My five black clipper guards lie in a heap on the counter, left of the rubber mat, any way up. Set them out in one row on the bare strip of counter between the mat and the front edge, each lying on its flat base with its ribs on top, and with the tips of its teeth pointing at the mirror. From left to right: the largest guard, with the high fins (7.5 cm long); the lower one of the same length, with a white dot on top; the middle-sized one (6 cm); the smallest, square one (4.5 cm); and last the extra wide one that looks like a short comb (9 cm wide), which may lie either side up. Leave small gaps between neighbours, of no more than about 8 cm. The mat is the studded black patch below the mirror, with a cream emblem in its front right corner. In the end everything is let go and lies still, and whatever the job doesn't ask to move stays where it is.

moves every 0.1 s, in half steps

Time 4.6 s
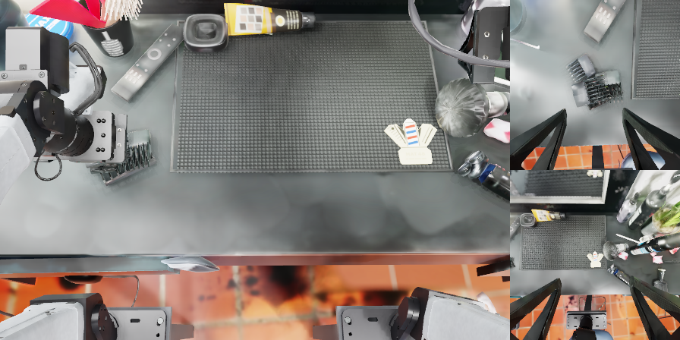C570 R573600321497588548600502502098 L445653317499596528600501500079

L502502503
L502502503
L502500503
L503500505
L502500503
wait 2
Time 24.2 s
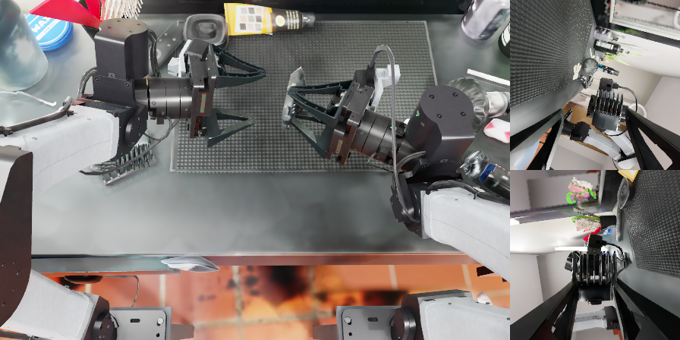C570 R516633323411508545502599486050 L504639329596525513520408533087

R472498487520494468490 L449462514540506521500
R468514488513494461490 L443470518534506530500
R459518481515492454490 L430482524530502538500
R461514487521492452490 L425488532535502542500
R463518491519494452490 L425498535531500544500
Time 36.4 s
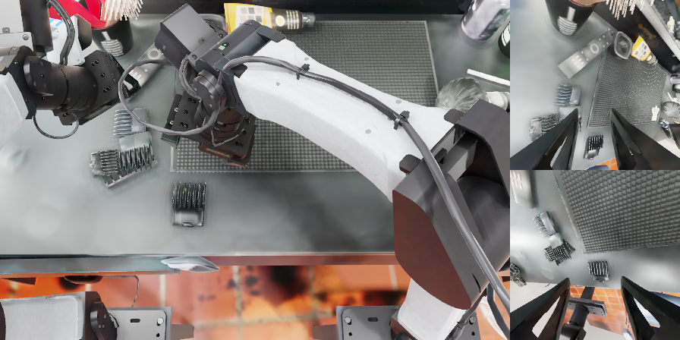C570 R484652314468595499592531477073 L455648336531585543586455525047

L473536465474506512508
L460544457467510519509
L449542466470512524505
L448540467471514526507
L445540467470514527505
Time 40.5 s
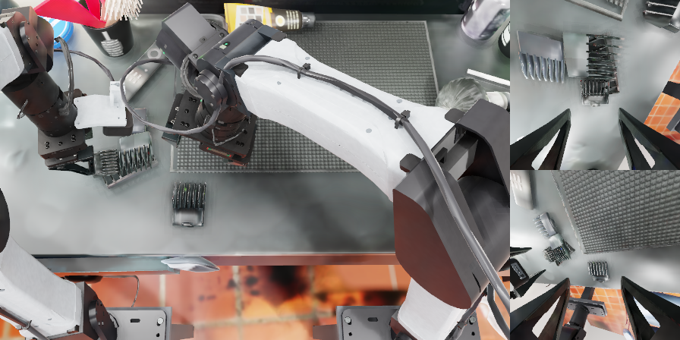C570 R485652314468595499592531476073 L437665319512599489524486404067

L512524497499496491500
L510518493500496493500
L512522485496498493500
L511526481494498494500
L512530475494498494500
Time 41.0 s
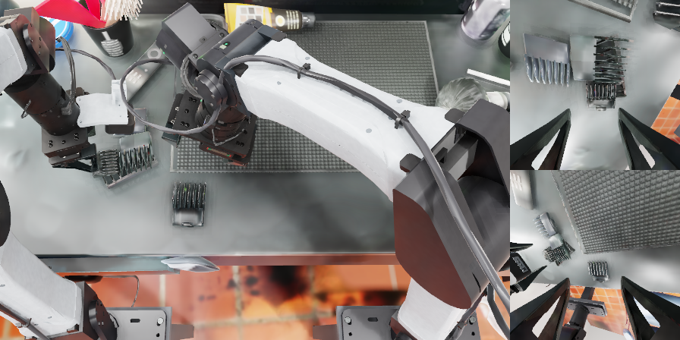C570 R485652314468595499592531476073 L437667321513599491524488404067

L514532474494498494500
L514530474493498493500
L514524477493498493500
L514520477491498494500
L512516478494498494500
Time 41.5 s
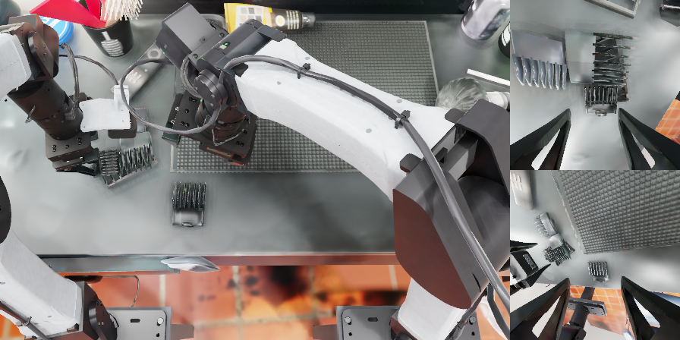C570 R485652314468595499592531476073 L437670320513599491524488404067

L512514478494498494500
L512514478494496494500
L512512478494498494500
L509508485495498496500
L506504491
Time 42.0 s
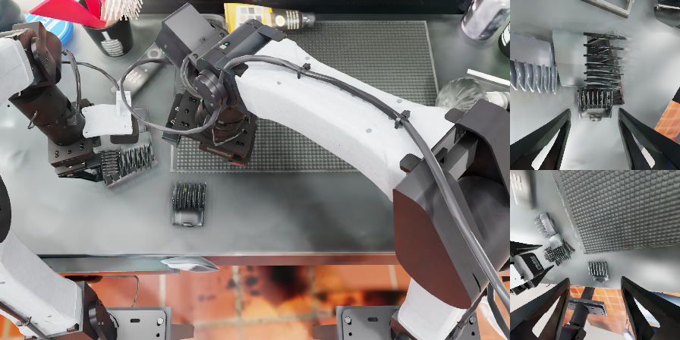C570 R485652314468595499592531476073 L438671318515598489524485404067

L504502495
hold
hold
hold
L500500500500500500468
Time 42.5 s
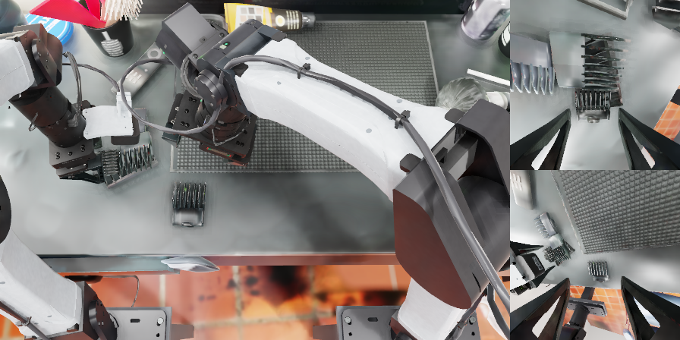C570 R485652314468595499592531476073 L439671318516598488525484404058

L498500501500500500468
L500500500500500500486
L500500500500500500491
L500500500500500500491
L500500500500500500491
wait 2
L499492503
L498484508
L498470516
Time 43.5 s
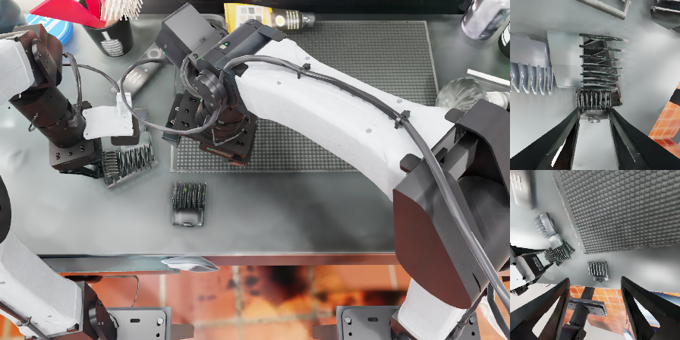C570 R485652314468595499592531476073 L439671317516598487525483405044

L496456524
L495430532508500502490
L495412529508500502490
L494428528511500502490
L494450530516500502490
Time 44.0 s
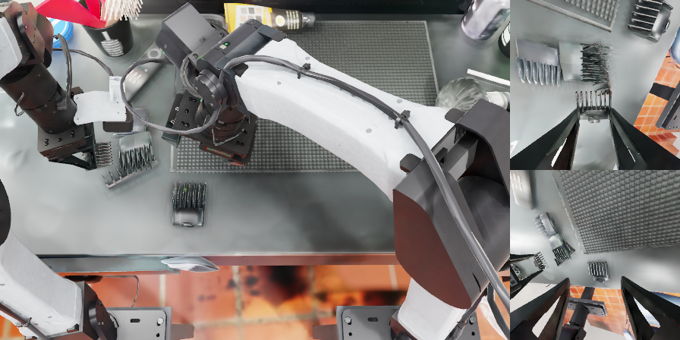C570 R485652314468595499592531476073 L438662318516597484525480405044

L495468522514500503490
L498472518511500502490
L498472518511500502490
L497472517511500502490
L495476515508500502490
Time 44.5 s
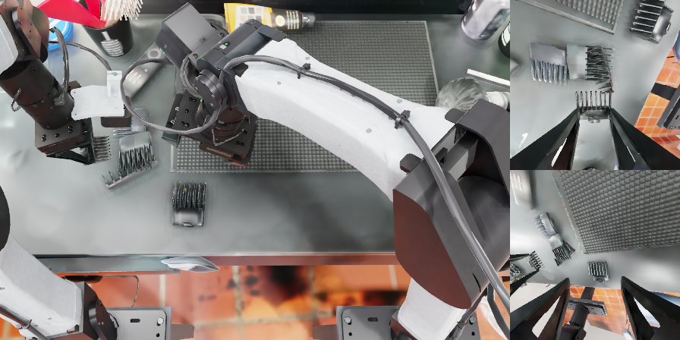C570 R485652314468595499592531476073 L438660320516598487525484405044

L498484511
L499494506
hold
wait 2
R529490500502500499507 L527500494501490502490
R558478501503500498507 L553502489501480504490
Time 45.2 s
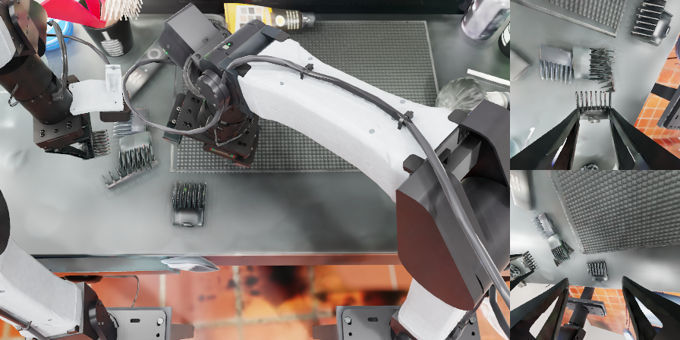C570 R487652314468595499592531475078 L440658321515598490527486405044

R575470501505500497500 L572502479501470504490
R579466501507496496500 L579510467495464503490
R578470499507494496500 L578516466492460503490
R578476499506492494500 L576516467492458503490
R581476500507492493500 L575516465492456503490
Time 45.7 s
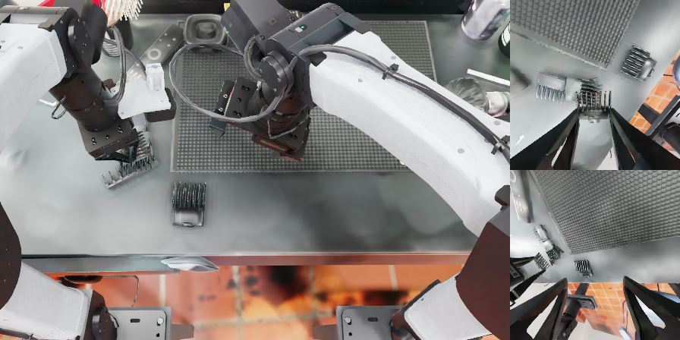C570 R503644315469595503591531473079 L456656318513599495543490410044

R581476500507492493500 L575516465492456503490
R581476500506492491500 L574516466493456504490
R581476500506492491500 L574516466492456505490
R584478500508490490500 L571516466492454505490
R584480500508490490500 L567518468493454507490
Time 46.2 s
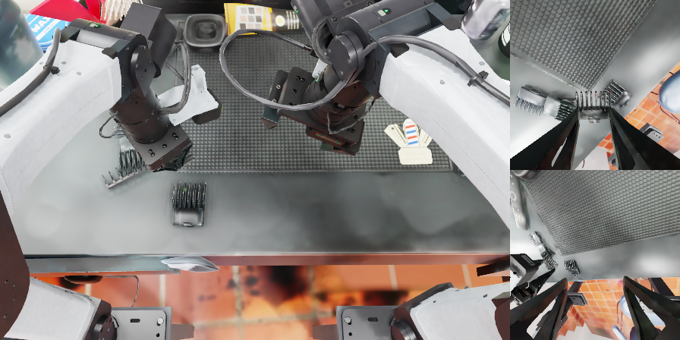C570 R520637315471595507591530472079 L473656314512599497561490422044

R584478500508490490500 L565518467494454509490
R584478500506490491500 L563518468494454509490
R582478501506490491500 L560518471495454510490
R580476502506488491500 L560518475496454512490
R579472503509488492500 L563518480498454511490
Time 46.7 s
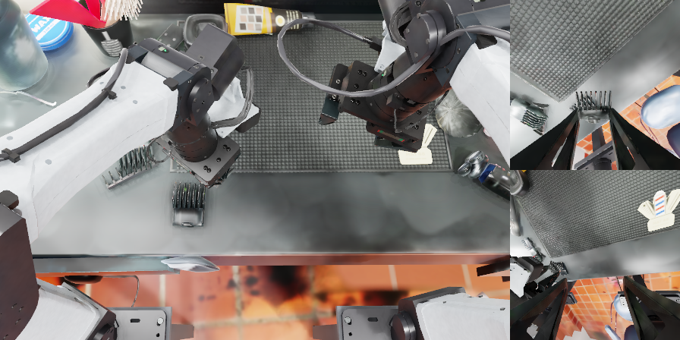C570 R538633314474596509592527472079 L489656307510599498577491437044

R576466507512488492500 L564518489498454511490
R577460512512488492500 L567518492500454512490
R578456513512488492500 L568518491500454512490
R578460513512488492500 L568516491500456512490
R580460512512486492500 L568516494500456512490
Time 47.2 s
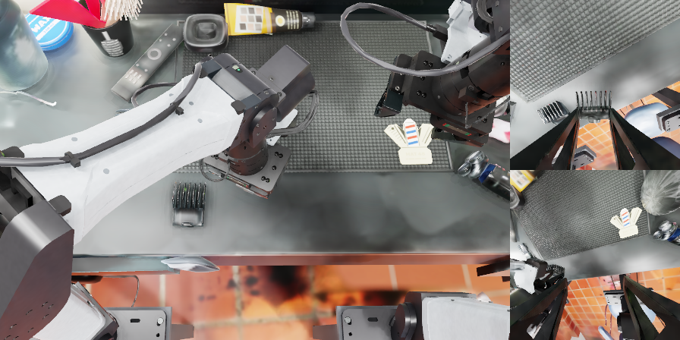C570 R555627314477597513592525471079 L505656304507600499590493456044

R579460511512486492500 L567518492502456513490
R577462512512486492500 L563520490500456514490
R577466512509486492500 L564522489500456514490
R580468512506486491500 L566522491502456513490
R580472512505486492500 L566522491502458513490
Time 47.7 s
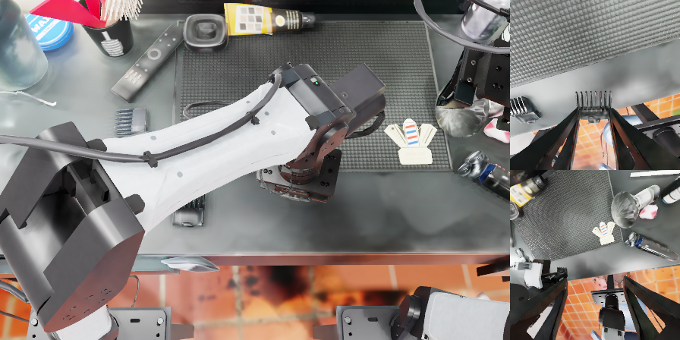C570 R572619314482596519593523472079 L522656300504600500597496478044

R552484514502486496500 L567526490502456513490
R525494512501486497500 L566532491504458514490
R506500513499488498500 L543534496503466512490
R503500512498490501500 L524548501503474512490
R502500511498492501500 L510556505503482512490
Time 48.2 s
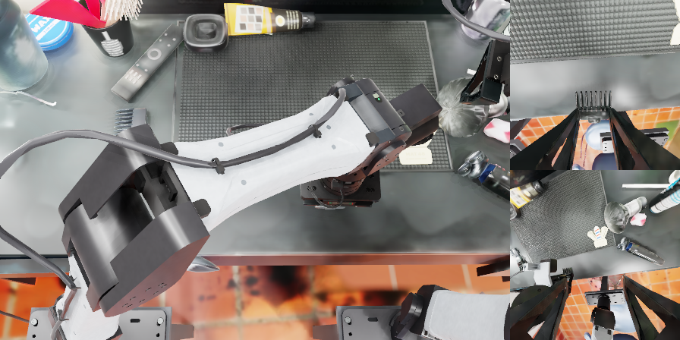C570 R577617314483597519595522476079 L533659297501600500600499497044

R502502511498494501500 L508560505503486512490
R501502509 L505558504504492509490
R502500506 L499554503504496509490
L492552503502498511490
L484558498502498513490
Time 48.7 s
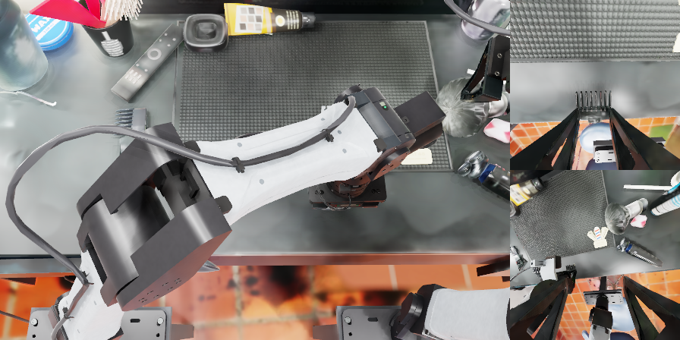C570 R577618315482597518595521478079 L536663298502600501600498502044

L482560498500500514490
L478562495501500516490
L477564494501500516490
L475560495501500516490
L474554493499500517490
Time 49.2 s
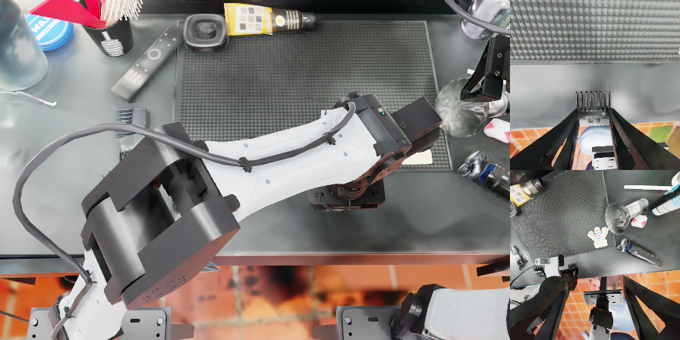C570 R577618315482597518595522478079 L537666298503600502600497502044

L475548495499500517490
L475546495500500514490
L478544495500500514490
L477544494500500514490
L481536496500500512490
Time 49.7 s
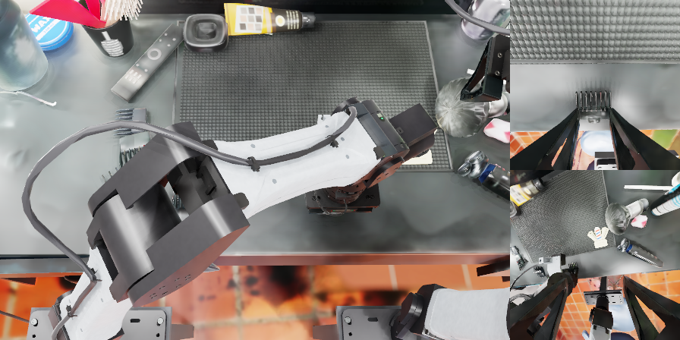C570 R577618315482597518595522478079 L535670298498600501600502502044

L487522499501500509490
L496508501
hold
hold
hold
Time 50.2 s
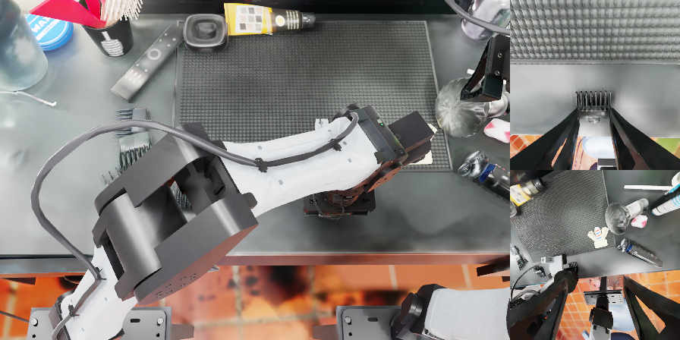C570 R577618315482597518595522478079 L534672298495600502600504502044

hold
R495506510512490500500 L500498500499500498525
R491514523524480501500 L500500500500500500525
R483522525532470501500 L500500500500500500514
R476522518534466501500
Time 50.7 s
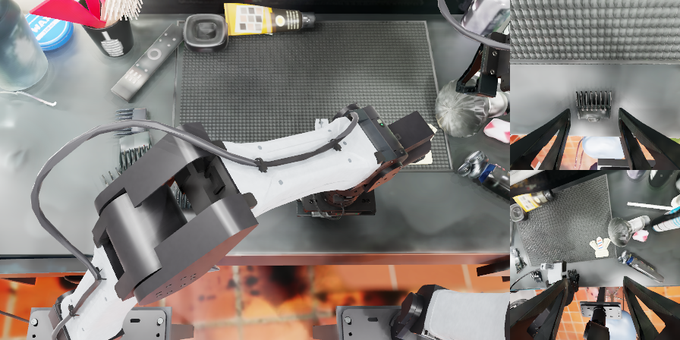C570 R577620321481594529597523489079 L534672298495600502600504502068

R472520516537462502500 L504490502
R468520514537462502500 L508480505
R467522512537460502500 L517460508
R464522511538460504500 L526440514
R464520507538460504500 L514422517503500491500
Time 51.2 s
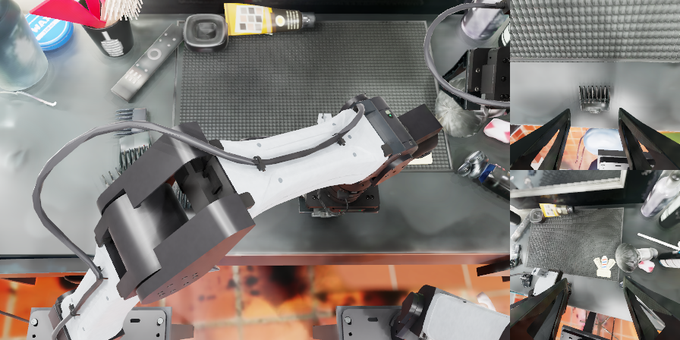C570 R574624327473583549596522516079 L534667298493600500600507502068

R460520505537460502500 L497414517503500491500
R466514499525470502500 L494428513503500491500
R468512495523474502500 L479430523509498485500
R471512495523476502500 L457434533510496482500
R470514494525474502500 L425444535509496485500
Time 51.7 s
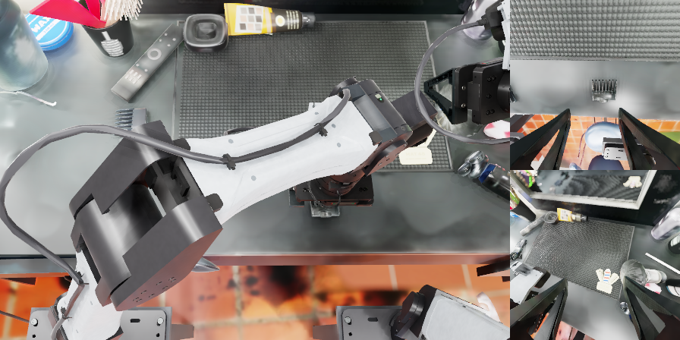C570 R570627330463573558592518535079 L528659299494600501600506504068

R474512493520478501500 L438458529507498488500
R475512490520478501500 L436468523505500490500
R473512491523478502500 L430472522505500490500
R470514491525476502500 L415470524505498490500
R473510489518480502500 L439468523507500488500
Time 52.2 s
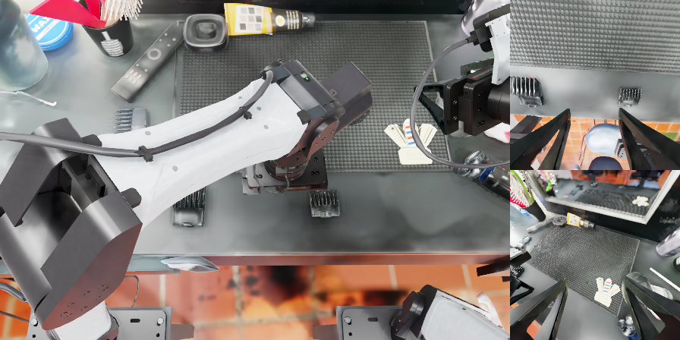C570 R567629331456565562587513548079 L513657303496600502600503508068

R472510487520480501500 L441472519507502488500
R473510489524478501500 L433478518505502490500
R470516486525476502500 L418478520505500490500
R473514484518480502500 L440476518505500490500
R470512484518480502500 L442480517506502487500
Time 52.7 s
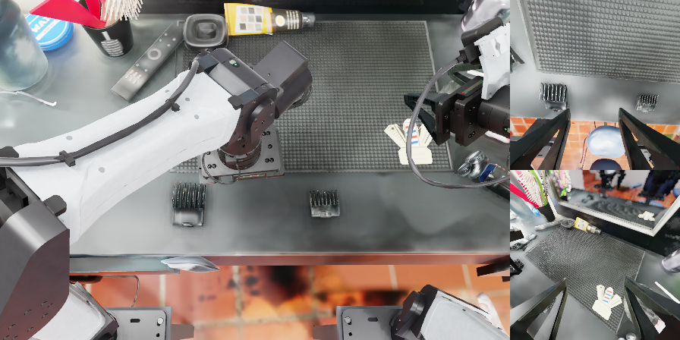C570 R564631331449556565581506558079 L499655307499600504599500511068

R470510484524478501500 L434486517506502487500
R469514482527476501500 L418490518505500490500
R472512480520480501500 L442486514505504490500
R471512478518480502500 L443490516505504490506
R471510478523478502500 L437494517507504488506
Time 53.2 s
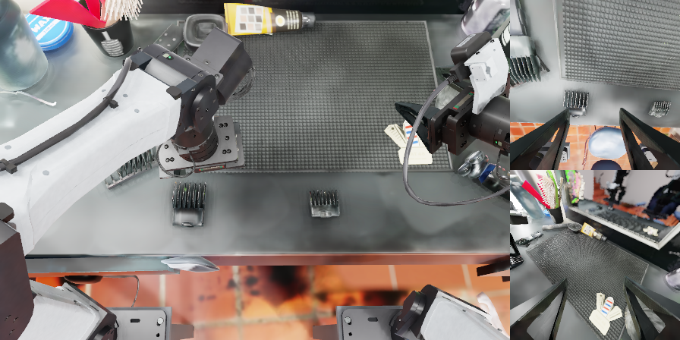C570 R561633330442547566574497567079 L485656310502600505599497515072

R470514476525476502500 L421496518507502488500
R473512477520480501500 L442492514508504490500
R472512475520480501500 L444494513508506490500
R472514475523478502500 L438498514507506488500
R470518472525476502500 L423500517507502488500
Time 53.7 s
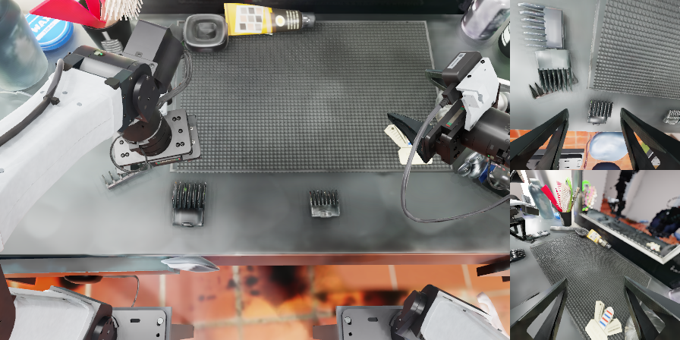C570 R558634328434538565566486574079 L469658313505600506598494519073

R474516474519480504500 L444496513508506490500
R475518473517480503500 L453496512508508490508
R475518473517482503500 L454494513510508489508
R476520475517482503500 L449496514509504492500
R478520474514484503500 L459496510509506492500
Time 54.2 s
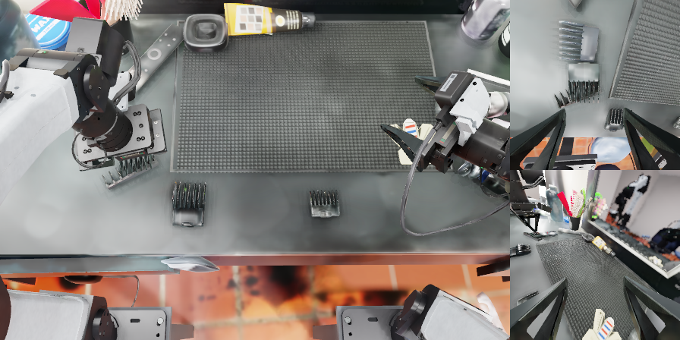C570 R555636326428530562558477578079 L457660316508599507598491520081

R480518477512486504500 L469496508507506493500
R482514480511488502500 L476496506507506493500
R485514481507492503500 L483496507506504494500
R484516479508490505506 L492496503506504494500
R482520476509488503506 L498496501504504495500
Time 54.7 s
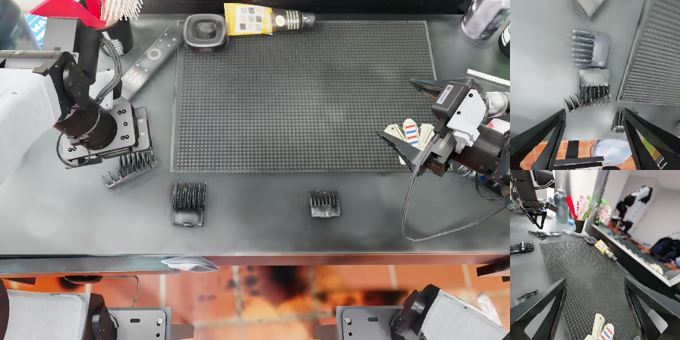C570 R554636325424525560554472579084 L453660317509599509598489519081

R478520474512484504500 L500496500504502495500
R478520474517484503500 L498496501504502495500
R477518472517484503500 L500496500504502495500
R481516474512488504500 L501496502
R487510480508492502500 L501494502
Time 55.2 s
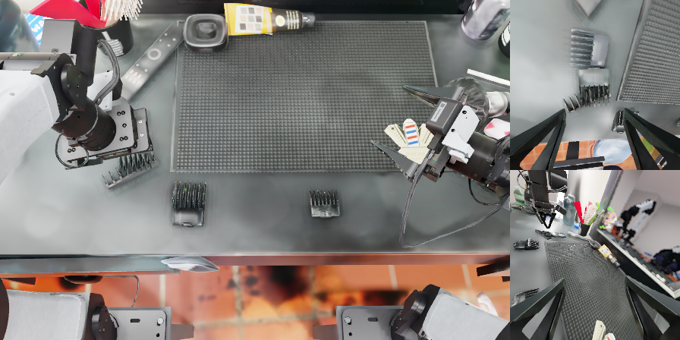C570 R552638323420520556548464580085 L453661317511599509598487518081

R489510483502494503500 L501494502
R490510485 L498494501
R491510487 L498494501
R492506488 L498498501
R493506490
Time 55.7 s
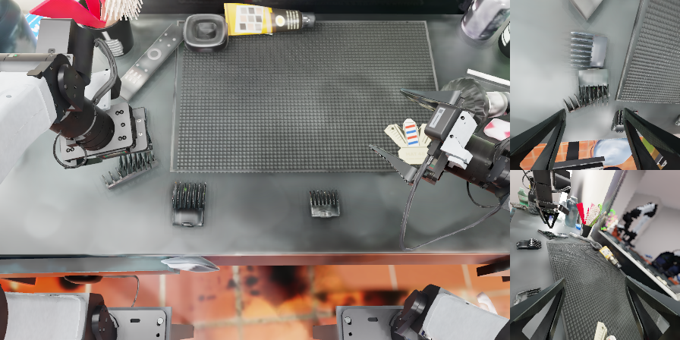C570 R551639321419519555546463581085 L453660317512599510598486517081

R495506492
R497504495
R498504497
hold
hold
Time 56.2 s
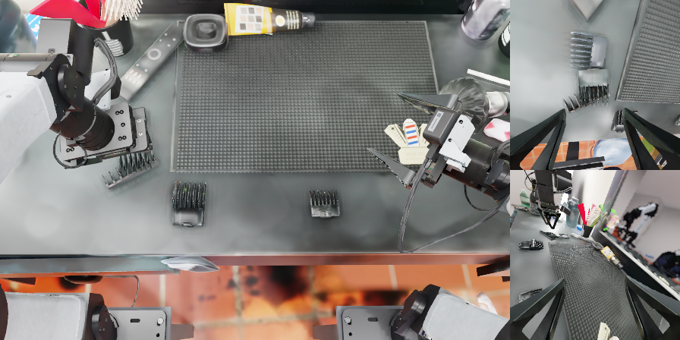C570 R550639321418519555546464581085 L453660317512599510598486517081

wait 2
L502518503494498499500
L504532507492498498500
L503536505490498499500
L504540499490498499500
L506538498492500498500
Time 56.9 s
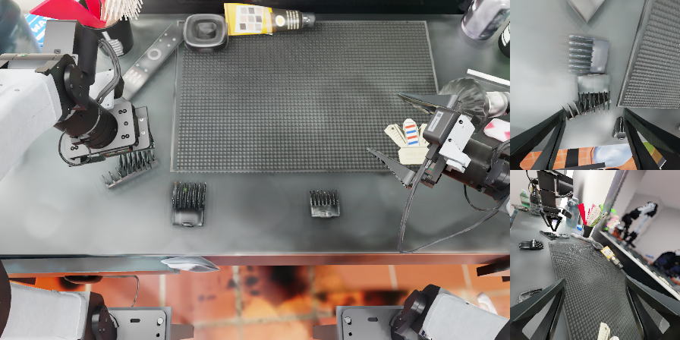C570 R550639320418519555546464581085 L453663319512599510598486517081

L507538496492498498500
L507532493490498499500
L507528493492498498500
L508528495493500500500
L508530495493500500500
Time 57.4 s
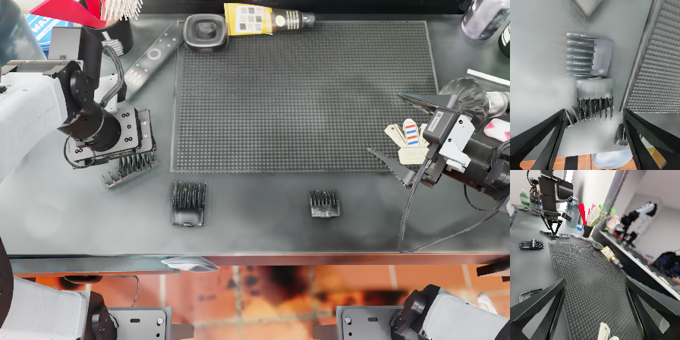C570 R550639320418519555546464581085 L453667319512599510597486518081

L510532493493500500500
L507528493493498500500
L506522491492498498500
L506518491492500498500
L507516493493500500500
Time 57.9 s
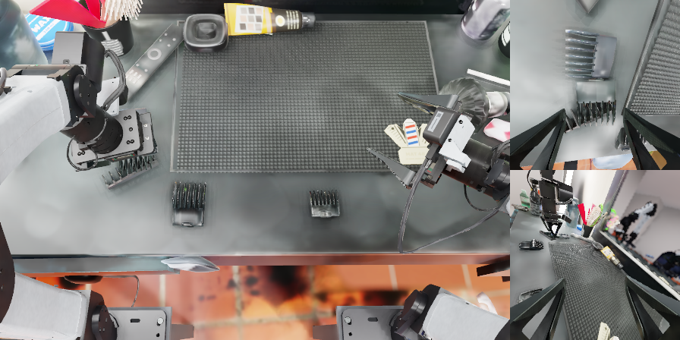C570 R550639320418519555546464581085 L453669319512599510597486518081

L507514493493500500500
L507514493493500500500
L507512496
L505506497
L504502499
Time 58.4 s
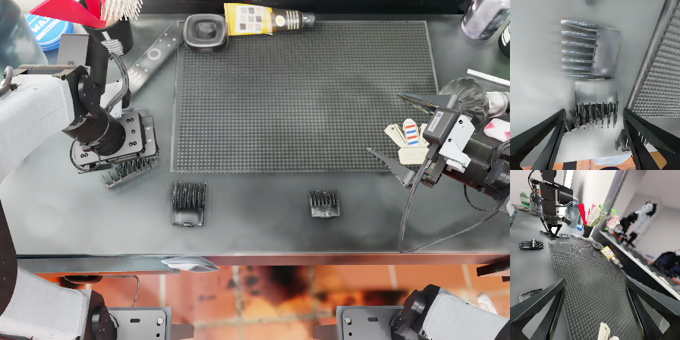C570 R550639320418519555546464581085 L454671319512599507597487519081

hold
hold
hold
hold
L500498500500500500462
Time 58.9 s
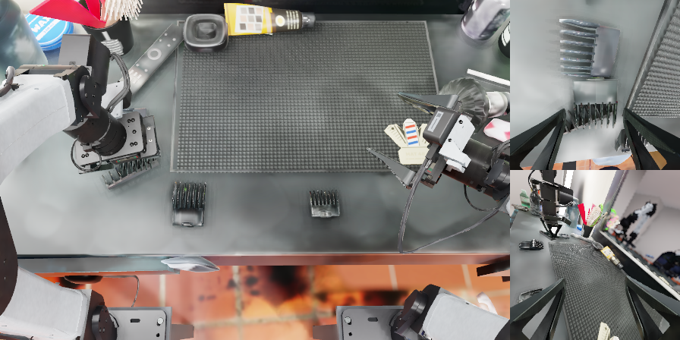C570 R550639320418519555546464581085 L454671319512599507597487519071

L500498500500500500462
L500498500500500500483
L498498501500500500491
L498498501500500500491
L500498500500500500491
L499498503
hold
L500492507
L499484510
L500470519
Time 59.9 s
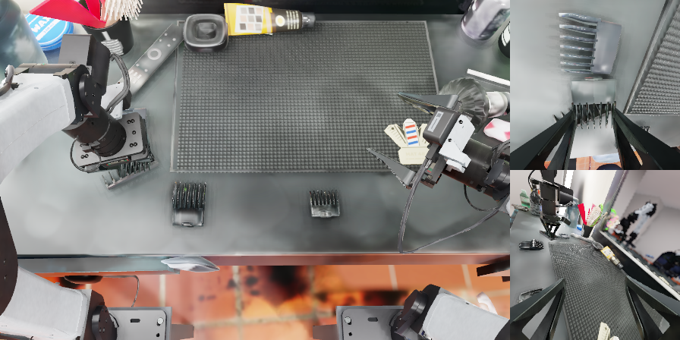C570 R550639320418519555546464581085 L454670318512599504597487519053

L502458525
L501436528507500500490
L502420525507500500490
L501436523510500501490
L502454525514500500490
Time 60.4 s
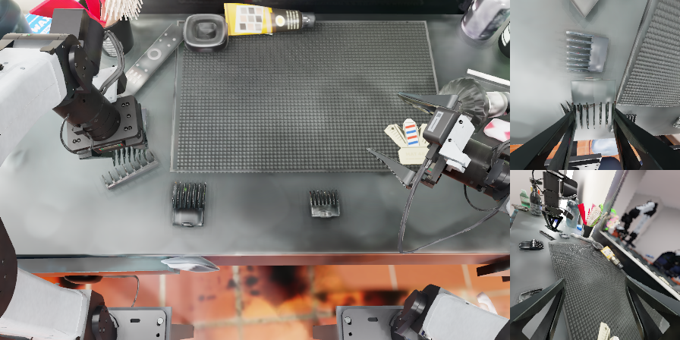C570 R550639320418519555546464581085 L454662320512599502597488519053

L502470518512500500490
L500476514510500501490
L501476516512500500490
L501476516512500500490
L500478512509500499490
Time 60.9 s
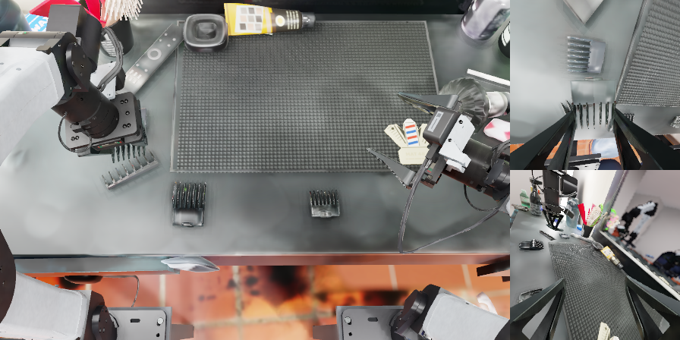C570 R550639320418519555546464581085 L454660320512599505597487519053

L500486507
L501496504
L500500500
hold
L529490500492496491490
L559480502482494483490
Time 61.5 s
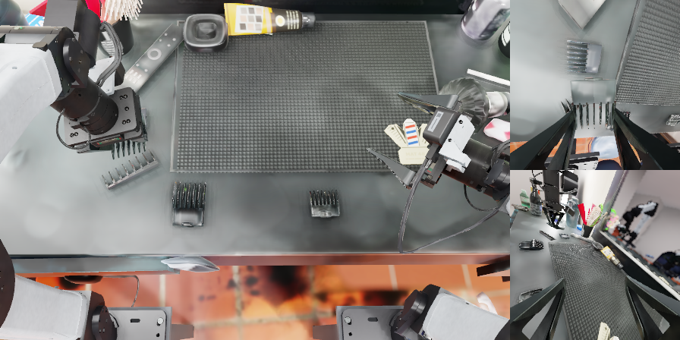C570 R550639320418519555546464581085 L456657321514599505597486519053

L567480507481492479490
L575488508476488475490
L578490502471486474490
L574492504475488476490
L577490505474486474490
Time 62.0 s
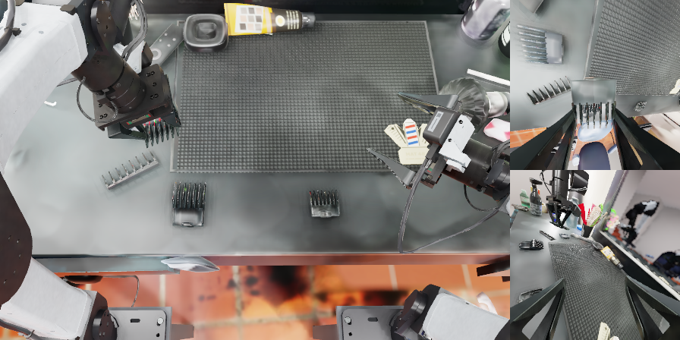C570 R550639320418519555546464581085 L470650323528596494593475526053

L582488501470486472490
L576492503472488475490
L579490503471488474490
L582486501468486473490
L575490501471488474490
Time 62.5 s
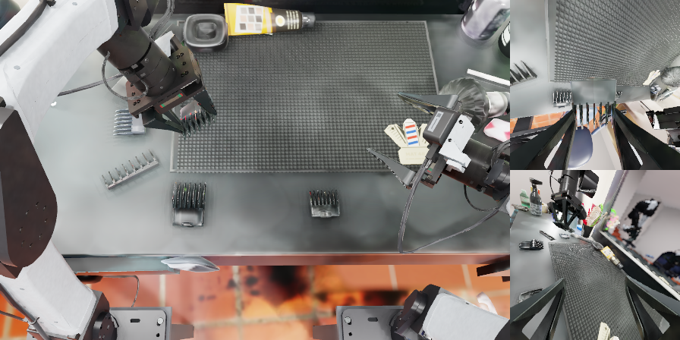C570 R550639320418519555546464581085 L485645324543589482587465536053

L579488501468486473490
L584486500465486473490
L578490502469488475490
L579488501468488473490
L582484501465486473490
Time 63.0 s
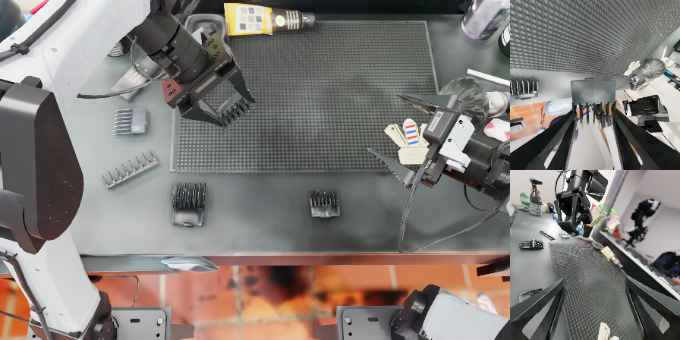C570 R550639320418519555546464581085 L499639325558577473578458547053

L578488502466488474490
R471498507509506503500 L579486501464488474490
R442496517517510508500 L582486501464488474490
R427498502488512529500 L575488501465488475490
R436514508461516542500 L579486501464488474490
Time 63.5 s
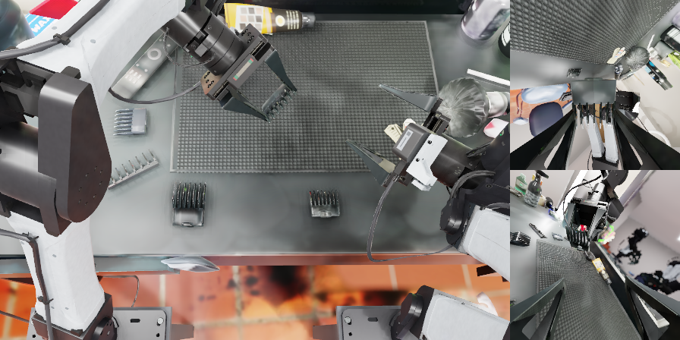C570 R541636322418507557543441568085 L514634325570563466568455558053

R450520523462518537500 L582484504464488474490
R460514531475520528500 L577486505465488475490
R469510537482518519500 L550496500470492484490
R473510539485518514500 L524506501476494492490
R477502539493516507500 L509512503482496495490
